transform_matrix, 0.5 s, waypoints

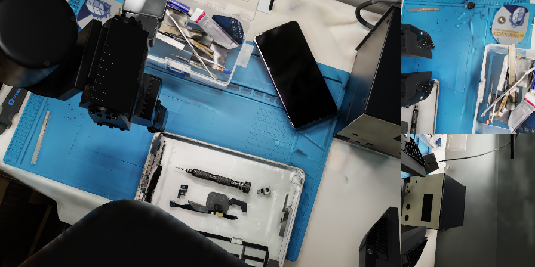R 268 -226 211, 95 14 -27, 15 -99 2, 82. L 282 163 63, -1 6 -100, 9 -99 -6, 23. Camera 154 16 838, 17 6 -98, 31 -95 0
right matrix: 0.266 0.154 0.952 0.268 0.059 -0.988 0.143 -0.226 0.962 0.018 -0.272 0.211; gripper: 0.082
left matrix: 0.996 0.088 -0.014 0.282 0.089 -0.994 0.057 0.163 -0.009 -0.058 -0.998 0.063; gripper: 0.023

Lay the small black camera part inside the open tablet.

left matrix: 0.987 0.161 -0.020 0.340 0.162 -0.981 0.103 0.312 -0.004 -0.105 -0.995 0.046
